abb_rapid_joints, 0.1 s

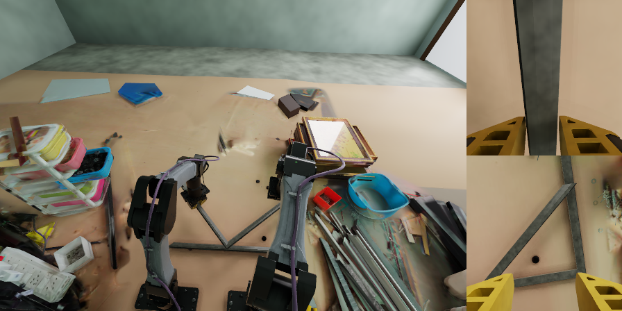R joints -15 80 85 -76 -2 -6, 280 -215 239, 32 -5 -95, -14 -99 0, 42. L joints -7 110 78 -62 0 -48, 332 111 57, -6 2 -100, 66 -75 -5, 20. Camera -101 -66 813, 70 4 -71, 6 -100 1
T_ROB_R: MoveAbsJ [-14.5,79.5,84.9,-76.5,-2.1,-5.7], vmax, fine, tool0;
T_ROB_R: g_MoveTo 42.0;
T_ROB_L: MoveAbsJ [-6.6,109.7,78.4,-62.3,-0.3,-48.3], vmax, fine, tool0;
T_ROB_L: g_MoveTo 19.7;

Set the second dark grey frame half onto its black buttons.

T_ROB_L: MoveAbsJ [-12.4,101.9,71.1,-58.6,0.2,-74.1], vmax, fine, tool0;
T_ROB_L: g_MoveTo 0.0;
